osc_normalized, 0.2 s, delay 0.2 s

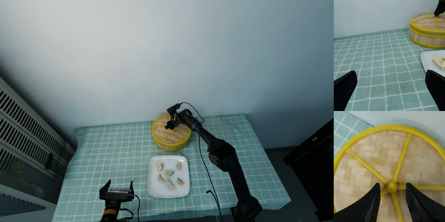R 504 -18 135, 42 23 -88, 48 -87 0, 36. L 172 272 152, 94 -10 -34, -14 -99 -9, 99. Camera -87 51 953, 65 -4 -75, -10 -99 -3

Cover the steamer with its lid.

[-0.090, -0.052, 0.050, -0.002, 0.004, 0.000, 0.28, 0.000, 0.000, 0.000, 0.000, 0.000, 0.000, -1.00]
